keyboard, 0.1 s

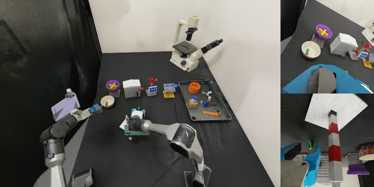R -16 814 538, 8 72 69, -99 -1 13, 40. L -262 592 444, 17 48 86, 88 -46 8, 40. Camera 858, -1 75 66, 100 1 0

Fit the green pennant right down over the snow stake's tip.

R> f1
